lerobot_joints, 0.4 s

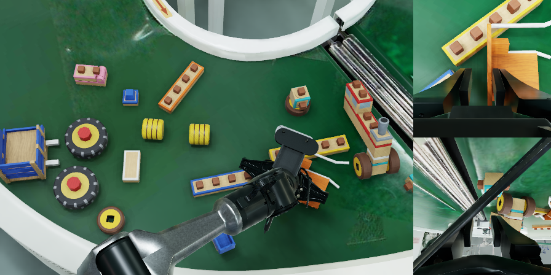R joints -18 110 -74 53 42 -89, 476 -321 86, 60 37 -71, -57 82 -7, 27. L joints -46 130 -105 20 46 -43, 428 -54 30, 51 -14 -85, -25 -97 1, 24. Camera 10 22 1019, 42 9 -90, 20 -98 0
{"right_j1.pos": -17.7, "right_j2.pos": 110.1, "right_j3.pos": -74.1, "right_j4.pos": 53.4, "right_j5.pos": 42.0, "right_j6.pos": -88.6, "right_grip.pos": 38, "left_j1.pos": -46.5, "left_j2.pos": 129.9, "left_j3.pos": -104.7, "left_j4.pos": 20.1, "left_j5.pos": 45.5, "left_j6.pos": -42.9, "left_grip.pos": 34}

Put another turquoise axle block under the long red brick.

{"right_j1.pos": -18.0, "right_j2.pos": 110.4, "right_j3.pos": -73.4, "right_j4.pos": 54.7, "right_j5.pos": 45.8, "right_j6.pos": -89.2, "right_grip.pos": 37, "left_j1.pos": -45.8, "left_j2.pos": 128.7, "left_j3.pos": -105.7, "left_j4.pos": 20.5, "left_j5.pos": 43.9, "left_j6.pos": -42.6, "left_grip.pos": 35}
